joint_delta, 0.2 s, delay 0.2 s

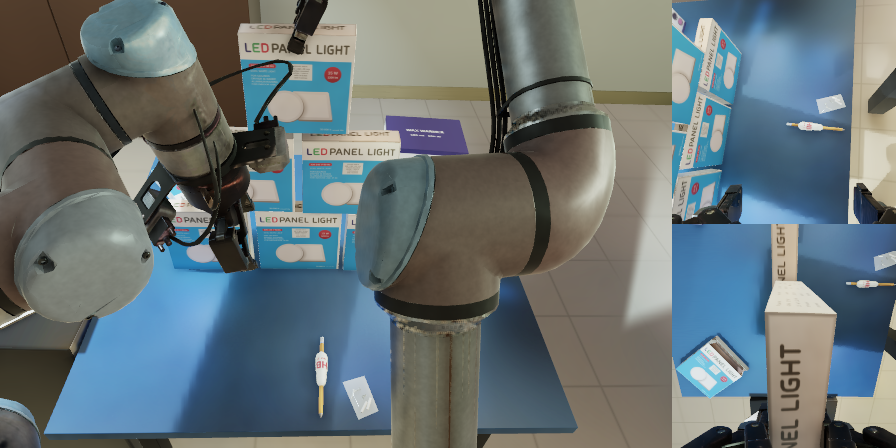R joints 97 -59 23 -56 -69 277, 615 -4 531, 0 38 -93, -100 0 0, 37. L joints 30 -114 107 -99 -85 207, 328 54 384, 21 -18 -96, -98 -10 -19, 88. Camera -116 -31 837, 72 -5 -69, -3 -100 4

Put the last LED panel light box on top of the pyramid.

R500509493500499501499 L500500500500500500499
